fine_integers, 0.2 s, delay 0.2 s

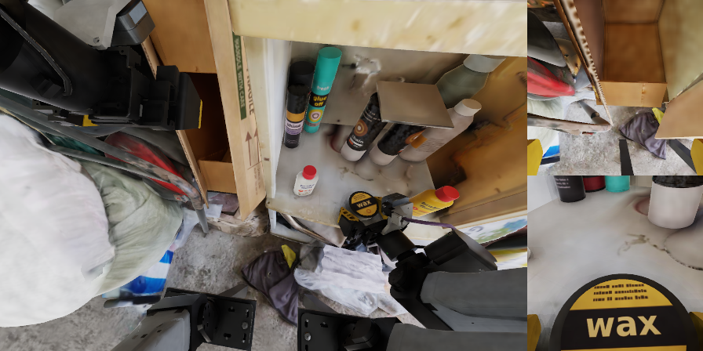R 276 -200 19, 87 39 -31, 40 -92 -4, 90. L 271 189 302, 47 -1 -89, 0 -100 1, 93. Camera 108 12 454, 48 10 -87, 11 -99 -6
27648,-20022,1879,-22988,-4426,-16609,9023,27058,18938,30236,30393,53,7504,9300

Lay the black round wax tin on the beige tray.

28595,-20761,2457,-23180,-4803,-17135,7011,27049,18931,30245,30389,53,7505,9300
